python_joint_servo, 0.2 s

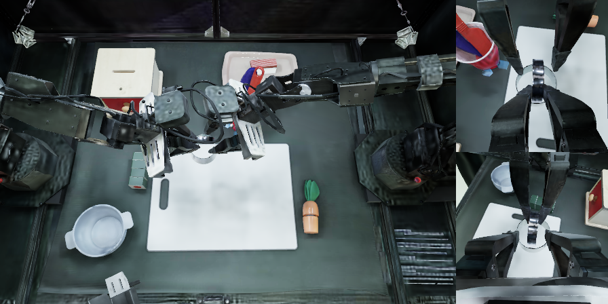R joints -6 -5 22 26 29 -37, -5 1 210, -15 71 -69, 97 23 3, 35. L joints -8 -11 28 28 30 -39, -8 36 204, 14 -71 -69, -98 -20 1, 8. Camera -241 -26 766, 36 -1 -93, 0 -100 1
right.servo_j([-0.099, -0.083, 0.383, 0.462, 0.511, -0.649])
right.gripper.move(0.035)
left.servo_j([-0.131, -0.187, 0.493, 0.492, 0.521, -0.685])
left.gripper.move(0.008)

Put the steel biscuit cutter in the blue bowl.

right.servo_j([-0.114, -0.111, 0.398, 0.473, 0.523, -0.655])
right.gripper.move(0.036)
left.servo_j([-0.127, -0.177, 0.494, 0.499, 0.514, -0.685])
left.gripper.move(0.000)
